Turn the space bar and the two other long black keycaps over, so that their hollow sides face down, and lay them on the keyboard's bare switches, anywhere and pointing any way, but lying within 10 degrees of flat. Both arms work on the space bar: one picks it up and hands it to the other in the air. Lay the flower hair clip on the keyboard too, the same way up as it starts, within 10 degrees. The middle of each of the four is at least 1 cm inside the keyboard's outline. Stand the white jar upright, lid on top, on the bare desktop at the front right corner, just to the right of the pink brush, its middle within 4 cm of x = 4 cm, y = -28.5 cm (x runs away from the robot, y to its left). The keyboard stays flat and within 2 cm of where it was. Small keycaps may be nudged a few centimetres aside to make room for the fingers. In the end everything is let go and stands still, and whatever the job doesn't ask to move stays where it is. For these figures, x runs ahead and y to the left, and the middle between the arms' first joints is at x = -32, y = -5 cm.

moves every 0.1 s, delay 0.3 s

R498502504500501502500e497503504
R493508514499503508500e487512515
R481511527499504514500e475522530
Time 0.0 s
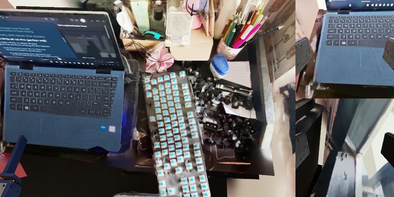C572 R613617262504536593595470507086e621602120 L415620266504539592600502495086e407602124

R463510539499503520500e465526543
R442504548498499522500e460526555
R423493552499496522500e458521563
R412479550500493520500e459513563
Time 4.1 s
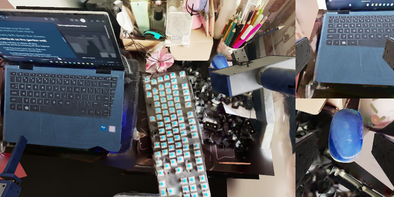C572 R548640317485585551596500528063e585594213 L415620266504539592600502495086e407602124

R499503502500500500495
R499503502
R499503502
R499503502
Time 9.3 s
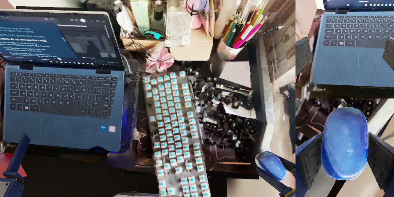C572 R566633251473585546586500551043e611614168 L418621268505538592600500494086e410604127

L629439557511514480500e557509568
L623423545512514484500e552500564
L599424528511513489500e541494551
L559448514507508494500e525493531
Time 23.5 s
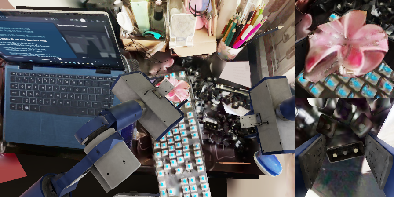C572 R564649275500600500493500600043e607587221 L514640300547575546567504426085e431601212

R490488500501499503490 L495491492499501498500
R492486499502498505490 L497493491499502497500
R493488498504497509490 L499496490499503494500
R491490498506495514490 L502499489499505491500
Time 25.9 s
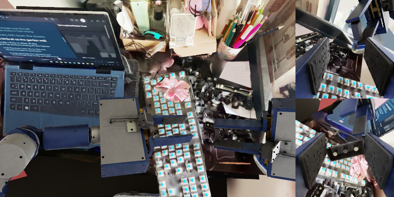C572 R531614267407533514488433573043e619608189 L518615269597521509516463408038e408608201

R491490496505494514490 L508490498499505491500
R493491498504495512490 L508492499499505492500
R496495499502497507490 L504494500499502496500
R499498500 L501498500
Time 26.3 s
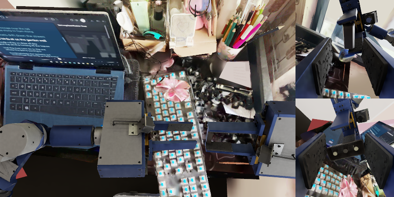C572 R526609264401508507498425566043e612609189 L521611265600506500502460409034e412608202

hold
hold
hold
hold
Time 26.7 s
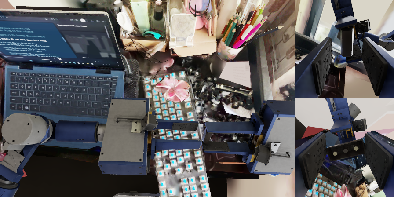C572 R525608264400500503502423563043e609609191 L522608265600500497497459409034e415607204

L502500500
L504499500
L505500501500500500495
L505500501500500500495
L504499500
L504500500
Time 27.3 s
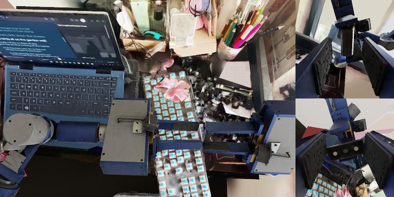C572 R525607264400500503502423563043e609609191 L523609265600500496497459409034e415607204

L504500500
L504500500
L504500500
L504500500
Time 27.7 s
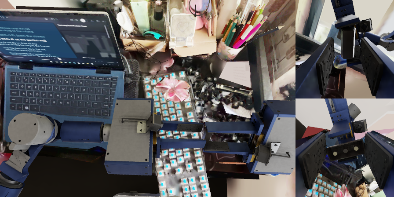C572 R525607264400500503502423563043e609609191 L525609265600500497497458409030e417607204

L504500501
L504500500
L503500500
L503500500
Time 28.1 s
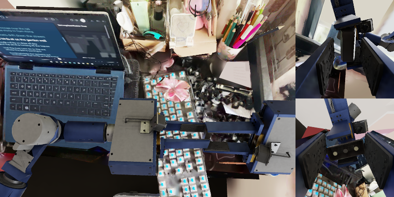C572 R525607264400500503502423563043e609609191 L527609265600500497497458409030e418607204

L502500500500500500477
L500499500500500500477
L500500500500500500491
L500501500500500500491
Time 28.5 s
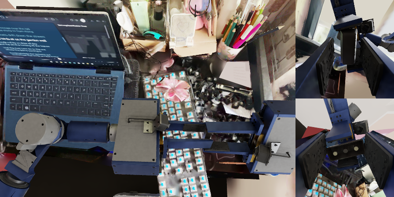C572 R525607264400500503502423563043e609609191 L528609265600500496497458409023e419607204

L500500500500500500491
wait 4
R500500500500501500515
R500500500500501500514
R500500500500500500506
hold
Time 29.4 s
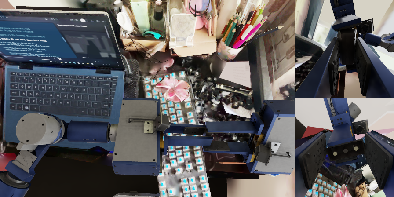C572 R525607264400500503502423563043e609609191 L528609265600500496497458409017e419607204

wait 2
R505501500498502496500 L496502500500499503490
R511502501496504493500 L492504500500499506490
R510507503495505491500 L492508498500500509490
R507511504494506489500 L493512498500500512490
